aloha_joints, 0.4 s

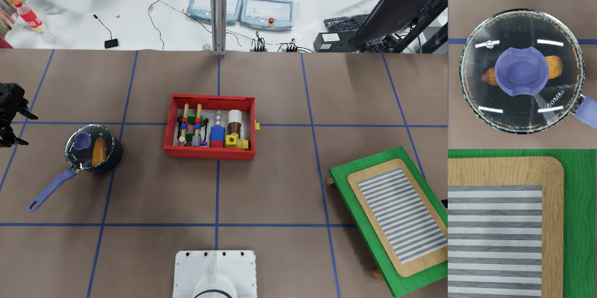R joints 68 -126 124 -66 135 13, 265 -668 204, -3 8 -100, 31 -95 -9, 87. L joints -66 -91 -119 -84 -131 56, 456 530 238, 0 0 -100, -100 0 0, 76. Camera 188 -20 788, 36 -1 -93, 0 -100 1
[-1.145, -1.591, -2.069, -1.470, -2.287, 0.985, 0.87, 1.189, -2.191, 2.157, -1.153, 2.358, 0.225, 0.99]

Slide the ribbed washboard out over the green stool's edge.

[-1.144, -1.592, -2.069, -1.471, -2.287, 0.985, 0.87, 1.088, -2.185, 2.079, -0.993, 2.316, 0.353, 1.00]
